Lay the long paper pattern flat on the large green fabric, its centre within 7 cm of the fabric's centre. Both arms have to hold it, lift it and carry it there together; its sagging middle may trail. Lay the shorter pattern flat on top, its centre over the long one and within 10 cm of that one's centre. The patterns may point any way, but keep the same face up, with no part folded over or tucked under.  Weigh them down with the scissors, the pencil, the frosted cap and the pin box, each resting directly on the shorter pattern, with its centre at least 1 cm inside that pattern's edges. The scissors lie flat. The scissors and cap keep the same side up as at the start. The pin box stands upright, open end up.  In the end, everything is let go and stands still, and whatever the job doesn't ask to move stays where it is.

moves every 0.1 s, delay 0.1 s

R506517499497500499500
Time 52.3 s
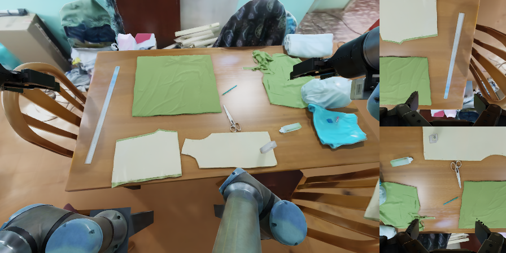C563 R588584332497588548400500494087 L407585316498589546400502492088

R521560493489499498500
R535616480478497497500
R537653461471494496500
R522605469480496498500
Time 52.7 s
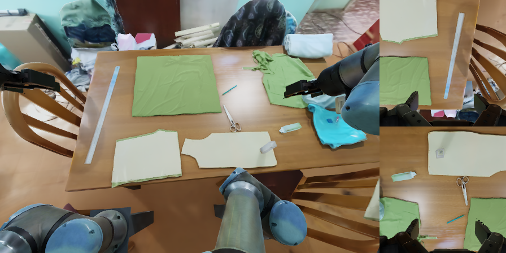C563 R598618326499596527400502490087 L407585316498589546400502492088

R512598459480495498500
R505589454481494499500
R502592449480493500500
R500540475491497500500
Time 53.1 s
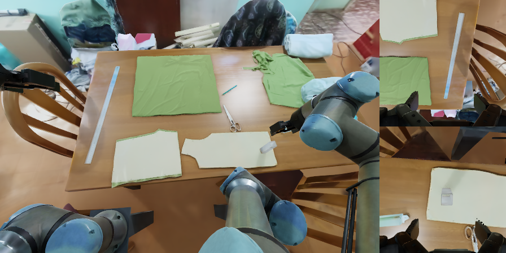C563 R601653309500600502402500482087 L407585316498589546400502492088

R500509494
hold
hold
hold
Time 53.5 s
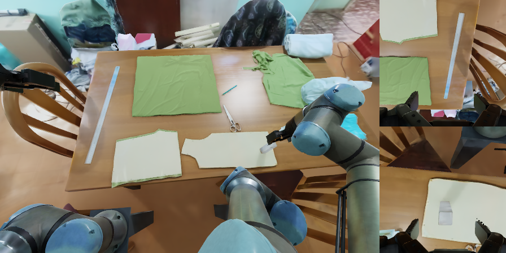C563 R601655308500600500402500482087 L407585316498589546400502492088

R500505501500500500470
R500510501500500500470
R500515501500500500471
R500514501500500500487
